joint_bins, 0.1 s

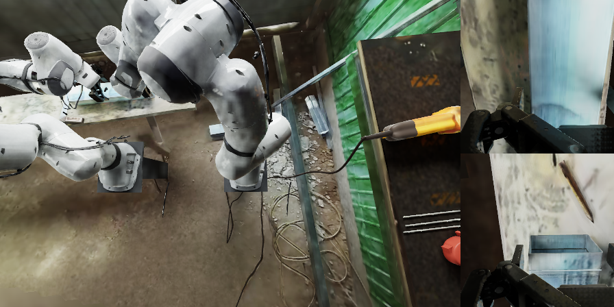R joints 38 23 14 -127 -11 149 -38, 330 149 45, 0 -1 -100, -99 -11 0, 88. L joints -38 -12 59 -170 31 160 72, 310 350 50, 0 0 -100, 99 10 0, 88. Camera -96 -218 946, 12 0 -99, 0 -100 0

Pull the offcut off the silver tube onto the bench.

128 130 127 128 127 129 129 255 122 133 132 128 121 133 133 255
